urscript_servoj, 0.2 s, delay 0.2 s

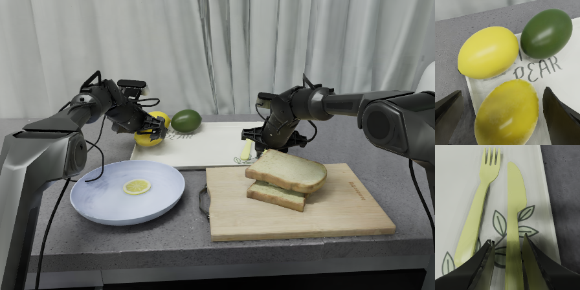R joints 20 119 -98 -15 35 39, 527 -131 21, 61 6 -79, -8 -99 -14, 27. L joints -7 137 -129 -24 39 30, 630 156 43, 69 -31 -65, -44 -90 -3, 83. Camera -273 59 426, 90 -8 -43, -9 -100 0
servoj([0.3503, 2.0826, -1.7093, -0.2693, 0.6094, 0.6738]) # right
rq_move(187) # right
servoj([-0.1167, 2.3885, -2.2562, -0.4251, 0.6721, 0.5270]) # left
rq_move(40) # left

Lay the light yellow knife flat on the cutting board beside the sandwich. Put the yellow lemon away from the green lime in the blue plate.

servoj([0.3482, 2.0856, -1.6967, -0.2573, 0.5993, 0.6688]) # right
rq_move(233) # right
servoj([-0.1229, 2.3906, -2.2591, -0.4205, 0.6898, 0.5167]) # left
rq_move(86) # left
